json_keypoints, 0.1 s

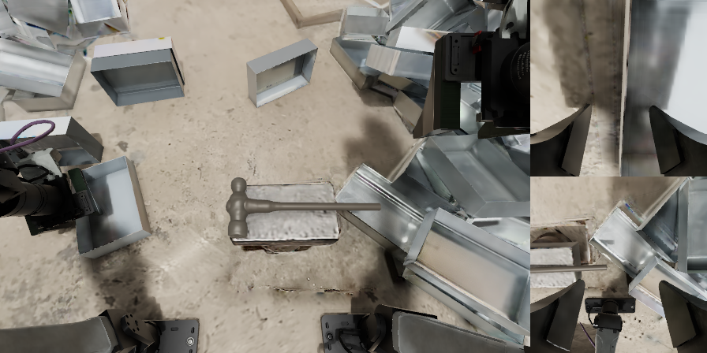R 273 -266 302, 45 -1 -89, -2 -100 0, 87. L 246 404 23, 32 14 -94, 39 -92 0, 67. Camera 78 1 559, 44 -3 -90, -2 -100 2
{"right": {"points": [218.9, -264.9, 409.2, 274.6, -212.5, 302.4, 272.2, -319.5, 302.3]}, "left": {"points": [208.1, 387.6, 135.8, 263.2, 364.4, 23.0, 228.9, 444.3, 23.4]}}

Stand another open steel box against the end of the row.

{"right": {"points": [218.7, -264.8, 409.3, 274.4, -212.5, 302.4, 272.0, -319.4, 302.3]}, "left": {"points": [206.1, 386.9, 136.8, 251.6, 380.9, 23.6, 233.5, 423.2, 23.4]}}
